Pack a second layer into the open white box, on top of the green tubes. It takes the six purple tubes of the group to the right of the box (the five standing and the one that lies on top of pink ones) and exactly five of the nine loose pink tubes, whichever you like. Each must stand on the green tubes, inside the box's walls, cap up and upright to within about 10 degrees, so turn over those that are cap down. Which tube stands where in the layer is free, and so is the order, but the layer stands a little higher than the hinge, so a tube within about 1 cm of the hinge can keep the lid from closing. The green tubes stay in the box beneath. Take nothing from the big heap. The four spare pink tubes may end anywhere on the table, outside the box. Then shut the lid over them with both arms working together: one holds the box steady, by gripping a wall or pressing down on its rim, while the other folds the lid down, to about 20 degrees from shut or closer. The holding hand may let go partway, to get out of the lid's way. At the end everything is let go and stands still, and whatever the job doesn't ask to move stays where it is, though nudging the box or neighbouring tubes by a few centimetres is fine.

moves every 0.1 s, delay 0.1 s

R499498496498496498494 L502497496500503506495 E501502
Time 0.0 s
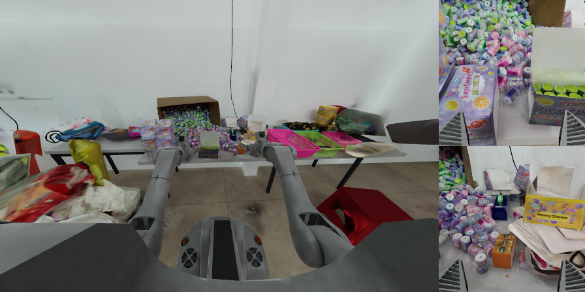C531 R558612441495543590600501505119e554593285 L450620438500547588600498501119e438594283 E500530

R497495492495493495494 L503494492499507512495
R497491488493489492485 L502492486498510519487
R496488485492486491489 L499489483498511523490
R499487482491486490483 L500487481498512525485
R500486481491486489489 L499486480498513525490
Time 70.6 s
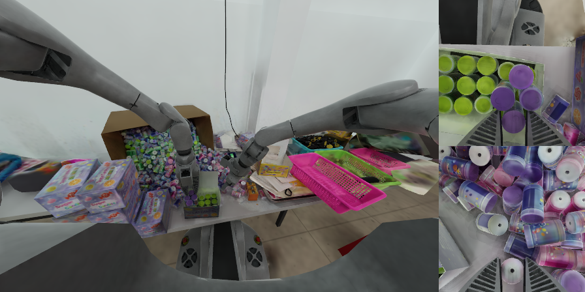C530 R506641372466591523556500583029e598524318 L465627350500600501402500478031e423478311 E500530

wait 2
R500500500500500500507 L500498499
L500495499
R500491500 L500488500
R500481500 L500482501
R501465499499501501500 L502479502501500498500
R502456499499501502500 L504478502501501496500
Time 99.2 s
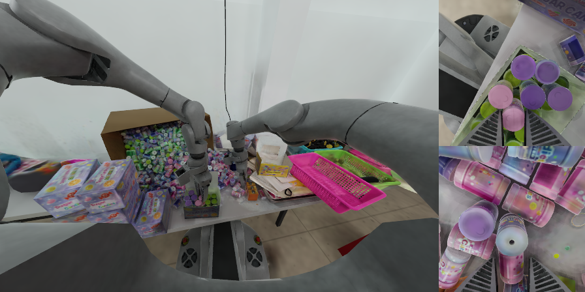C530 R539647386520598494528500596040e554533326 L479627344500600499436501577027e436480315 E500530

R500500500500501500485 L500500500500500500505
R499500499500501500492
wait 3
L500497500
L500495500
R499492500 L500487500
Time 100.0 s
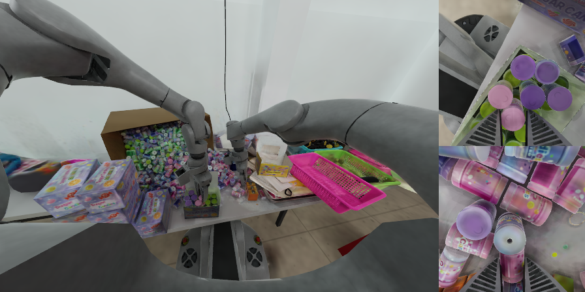C530 R539647387521598494528500596028e554532326 L479627344500600499436501577031e436479315 E500530

R499484500 L501481499
R500471501500500501500 L502479500499498499500
R500462500501499501500 L502479500499497498500
R496456496502498505500 L506478502497492495500
R491453490502497510500 L510477501495487492500
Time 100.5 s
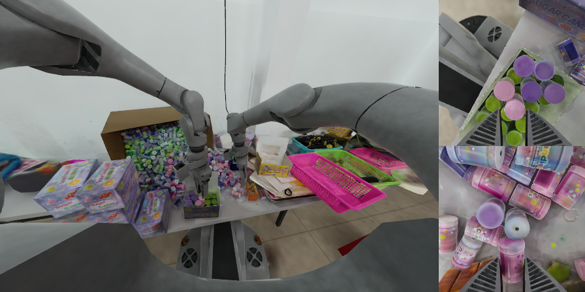C530 R537637384518598494527501596028e560522327 L480619344502600497434503575031e434475312 E500530

R486454481503495516500 L513477503493482489508
R480458474504493520500e574461482 L514478503492479487508
R475460467504492523500e580475473 L515478504492477486509
R476464465505492525500 L516478506492477485505
R472464463505492526500 L517478508492477485500
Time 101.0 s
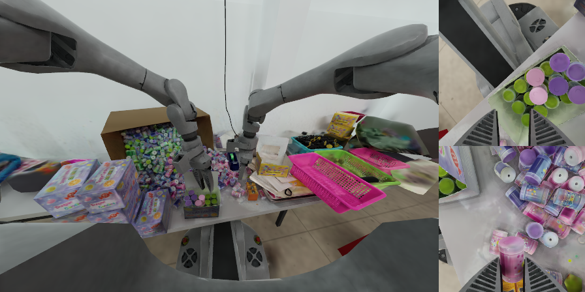C530 R526618370488599498514504599028e588503320 L487609343525596488416528547040e425475309 E500530

R469463462504492526500 L517478509492477485500
R472466468504492523500 L517477510492477486500
R478471473504493520500 L516476510492476486500
R484479480502495515500e528517473 L515476510492477486500e469508486
R489486487502497510500e518515481 L515475511492477485500e468510484
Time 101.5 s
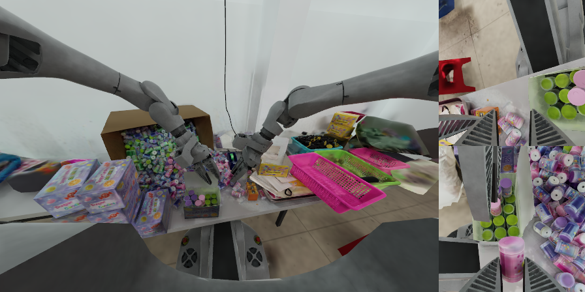C530 R513603353451587499500502600028e615505303 L496599346553584490416553505041e414477304 E500530

R495494494501499505500 L513478510492479487500
R498498498 L511481510493482489500
L508485508496487492500
L505489506498491494500
L503492504499496497500
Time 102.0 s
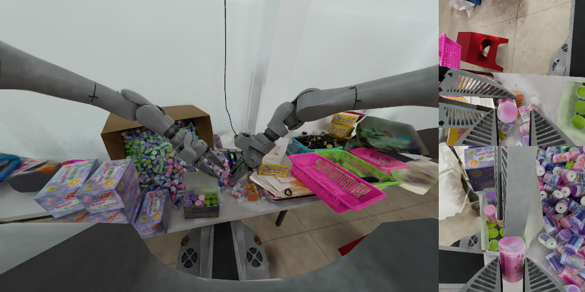C530 R511601350446584498499501600028e619508299 L502591349569572500430567475041e403480298 E500530

L501495503
L500497502e497502498
L501498500
hold
hold
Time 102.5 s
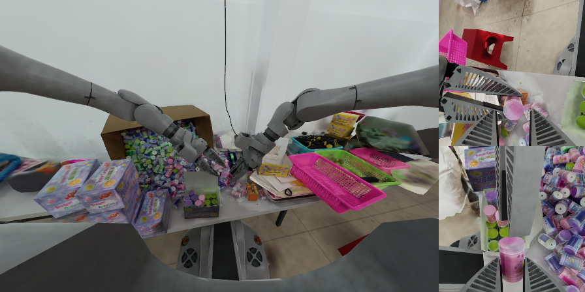C530 R511601351446584499498501600028e619508299 L502589350570571501432568473041e402480297 E500530

hold
L505504500501499501500
L509508499501499503500
L512512499501499504500
L514513500501499504500
L511511500
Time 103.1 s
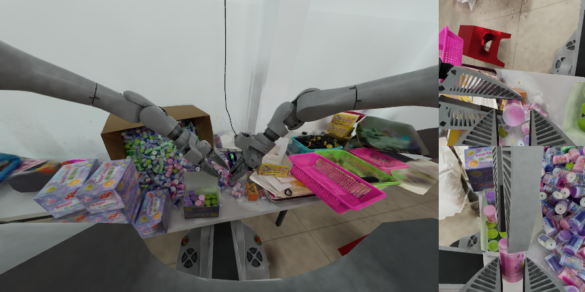C530 R511601351446584499498501600028e619508299 L506592350568573503430566472041e404480299 E500530

L507508500
L504504500500500500484
L502501500500500500484
L501500500501500500492
hold
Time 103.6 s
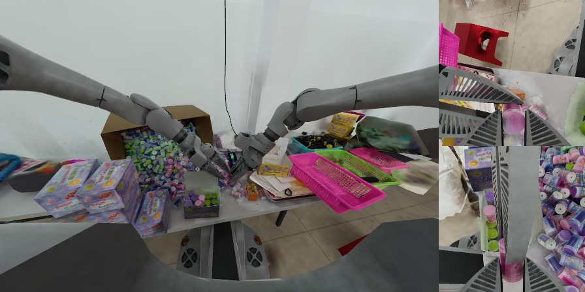C530 R511601351446584499498500600028e619508299 L508595350567575503429565472028e406480301 E500530

hold
hold
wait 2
R500499500500500500511
R500499500500500500511
R500500500500500500508
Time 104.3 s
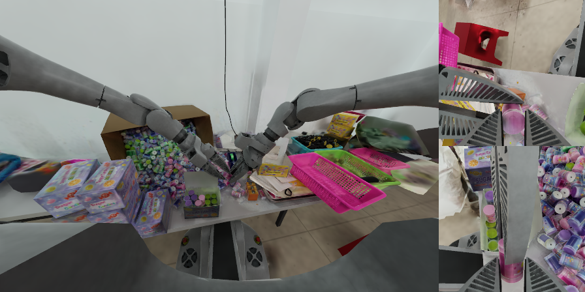C530 R511601351446584499498500600033e619508299 L508595350567575503429565472028e406480300 E500530

hold
hold
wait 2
R504494500 L493500501500502503500
R509488500 L486500501501503507500
R513491504500503496500 L477504501502506514500
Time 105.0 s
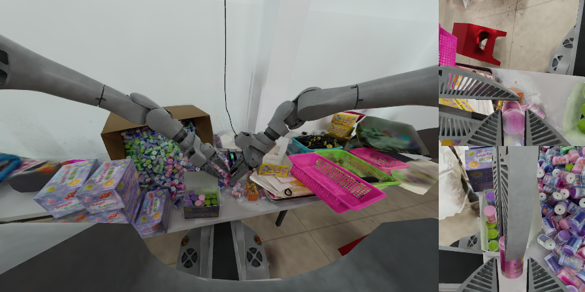C530 R512599351445584499498500600037e618507299 L506595350565576503427563474028e407478301 E500530

R516498507500506492500 L471507501502508519500
R514511509500510487500 L466510502503509523500
R513521513500513483500 L463511502503510525500e530482506
R513532513500515479500 L462511503503511526500e533485507
R513539514499516477500 L462511503503511526500
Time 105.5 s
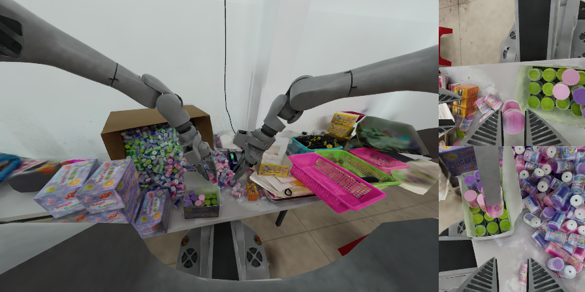C530 R517602357462592508515498599037e612502305 L489600351533595499406532488028e418470302 E500530

R514543512499515476500 L467515502502509522500
R512543512499514477500e437512540 L473518501502508518500
R509542509499511482500e445517530 L482523500501505512500
R507542506499509486500 L490525500500503508500
R506538502499505491500 L494521499500501504500
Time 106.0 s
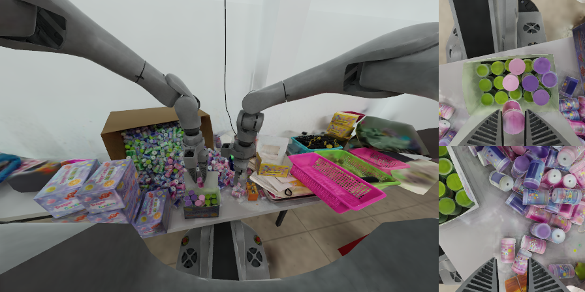C530 R522621365498599514538488592037e586504322 L476608352503600500400503501028e431468306 E500530

R503534499499502495500 L497517499e500510507
R502525497 L499510499
R500517496e493502502 L500504498
R501509497e495497501
R499502499
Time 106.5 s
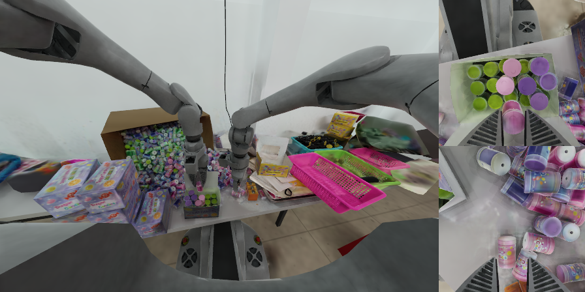C530 R524633365505599513540486591037e579510325 L475614352500600500400500502028e432471309 E500530

hold
hold
hold
hold
hold
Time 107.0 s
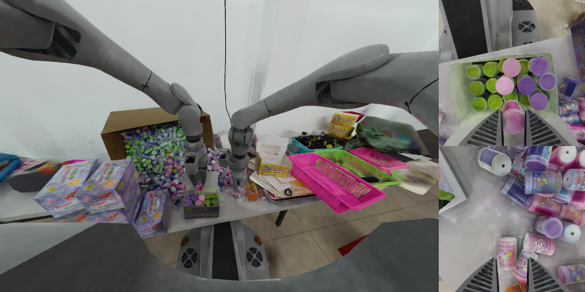C530 R524633365505599513540486591037e578509325 L475614352500600500400500502028e433471309 E500530

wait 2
R500502500 L500502500500500501500
R500505500 L499505499500500503500
R500505500500499500500 L499505499500500503500
R500506500 L500504500
R500507501 L500505500
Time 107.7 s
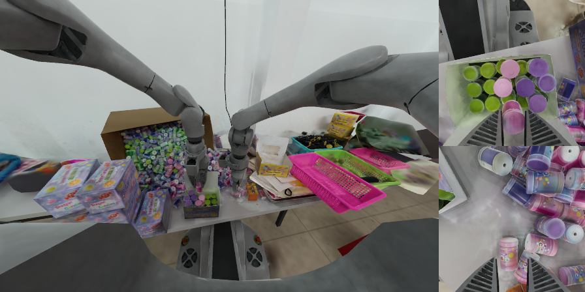C530 R523634364505599513540487591037e578510325 L475615351497600500400497501028e434471310 E500530

R500508500500498499500 L500506500500500501500
R501506501e496498501 L500504500
R501506500e497498500 L500504501
R499504503 L500505501
R500505502 L500506501
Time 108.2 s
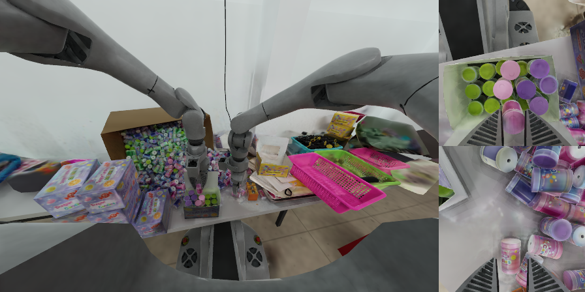C530 R523637364505599512538487591037e577510326 L475617351497600500400497501028e435472311 E500530

R501505501 L500505501
R501506501 L500505501
R501507502 L500506501
R501508502 L499506501
R501505502 L499505501
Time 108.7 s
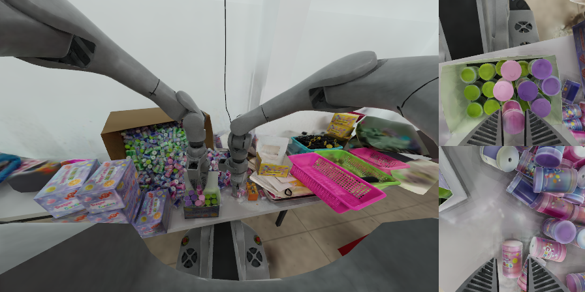C530 R523640364505599512539487591037e576512326 L475619351497600500400497501028e436474312 E500530

R502505502 L500505501
R502507502 L500506501
R501508502 L499506501
R501505502 L499504501
R501505502 L499505501
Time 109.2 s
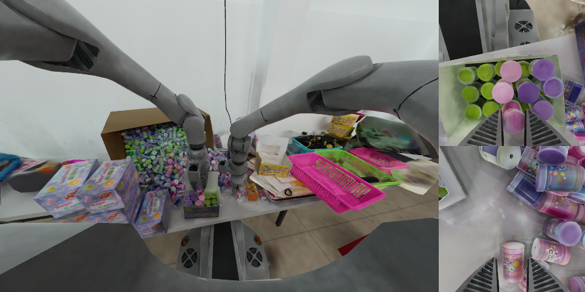C530 R523642364505599512539487591037e576513326 L475622351497600500400497501028e436475313 E500530

R502507502 L499506502
R502508502 L499507501
R501506502 L500505501
R501505502 L500505501
R501506502 L500505501
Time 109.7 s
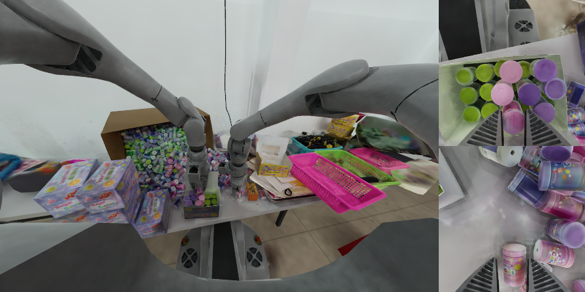C530 R523644364505599512539487591037e576515326 L475624351497600500400497501028e436476314 E500530

R501508502 L499506501
R501506502 L499504501
R502505502 L500505500
R502505502 L500506499
R501504502 L500506498
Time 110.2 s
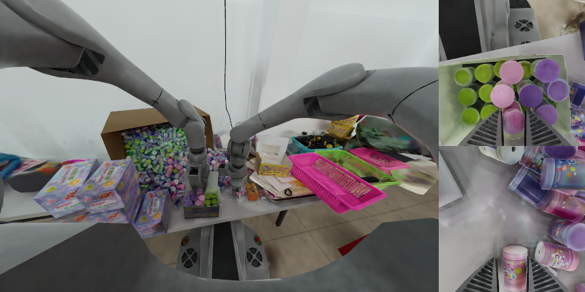C530 R523647364505599512539487591037e575516326 L475626351497600500400497501028e437478314 E500530

R501502502 L500505498
R501501502 L500504500
R501501502 L499503500
R501501502 L499502501
R500500500 L500500500
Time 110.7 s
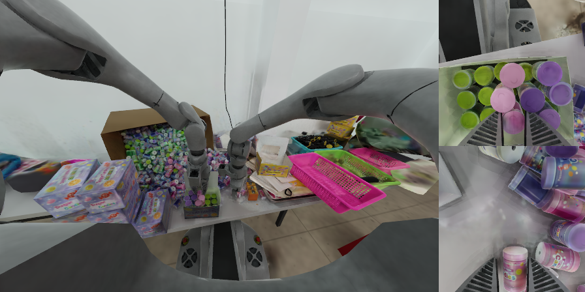C530 R523647364505599512539487591038e575517326 L475628350497600500400497501028e437478315 E500530

hold
R500499500
R500498500 L500499500
R500498499
R500498499
hold
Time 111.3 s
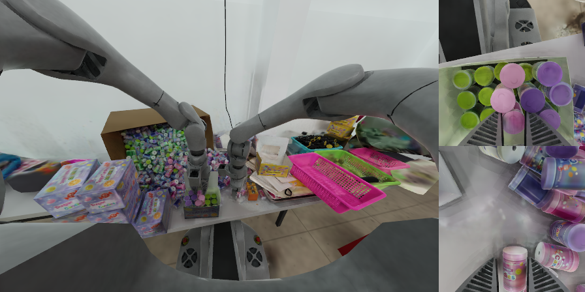C530 R523647364505599513538486591038e575516326 L475628350496600500400496501028e437478315 E500530

hold
hold
R499499500499501500487 L500500500500500500505
R500499500499500500487 L500500500500500500505
R500500499500500500494
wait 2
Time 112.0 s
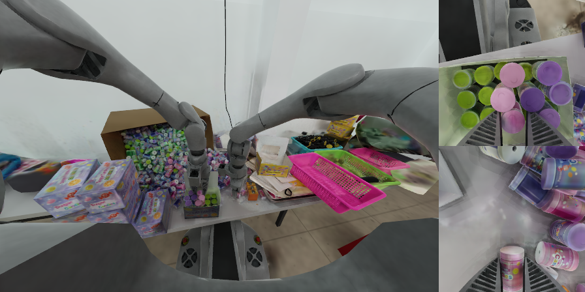C530 R523647364506599512538486591027e575516326 L475628350496600500400496501031e437478315 E500530

hold
L500497500
L500495500
R499491500 L499488500
R499482500 L499482499
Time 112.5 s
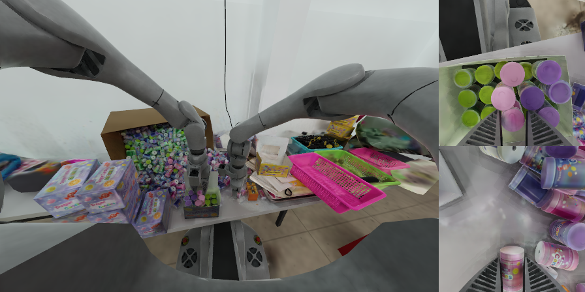C530 R523646364505599512538486591027e576515326 L475626350496600500400496501031e437477314 E500530

R500469501500499501500 L502480500500499498500
R501460500 L504480501499499497500
R499455499501497505500 L510477500499497492505
R496454496501494510500 L515474501499495488505
R492457495502491517500 L522472499498493482507
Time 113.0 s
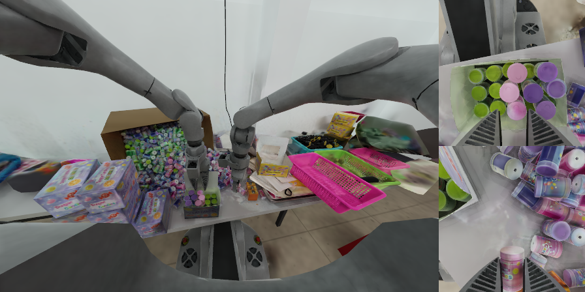C530 R522630362499599511536490593027e582507323 L478617350504600499400504499034e431473310 E500530

R487460493502489522500 L526471499497492478506
R485463489501488524500e568508459 L527470499496491475506e451511484
R486464487501488525500e563517455 L527469500496491474500e452517484
R486465486501488526500 L527469501496491475500
R486465486501487526500 L526469501496491475500
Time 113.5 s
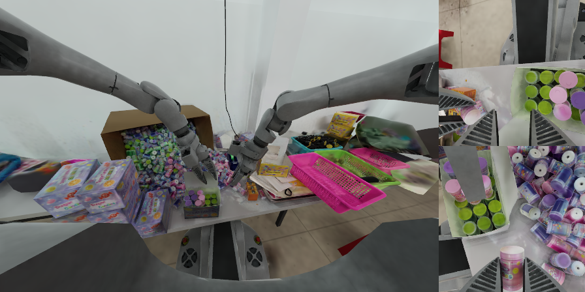C530 R515612356460591508517499599027e610506307 L491602350542591498410542485041e412476302 E500530

R486467489501489524500 L523471501497492478500
R488472490501490521500 L519475500497493481500
R493482493501493514500 L513483499498495487500
R496489496501496509500 L508489499498497491500
R499496498500498505500 L503495500499498496500
